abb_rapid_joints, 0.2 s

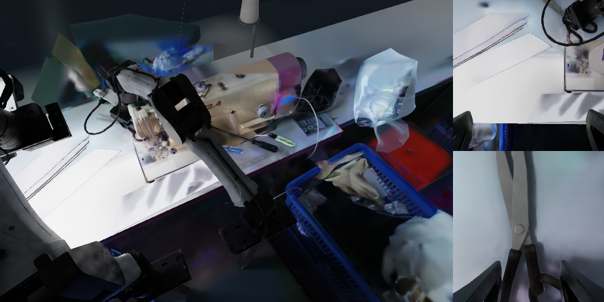R joints 21 148 130 -55 -8 -17, 521 68 24, 23 25 -94, 64 -76 -4, 51. L joints 13 77 99 -85 6 10, 273 208 312, 46 1 -89, 3 -100 1, 98. Camera -126 2 703, 47 -24 -85, -44 -90 0
T_ROB_R: MoveAbsJ [21.3,147.5,130.3,-54.9,-8.4,-17.2], vmax, fine, tool0;
T_ROB_R: g_MoveTo 51.0;
T_ROB_L: MoveAbsJ [13.4,77.3,98.6,-84.7,5.7,10.3], vmax, fine, tool0;
T_ROB_L: g_MoveTo 98.2;

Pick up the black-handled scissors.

T_ROB_R: MoveAbsJ [21.9,148.7,130.0,-52.8,-8.0,-16.4], vmax, fine, tool0;
T_ROB_R: g_MoveTo 49.7;
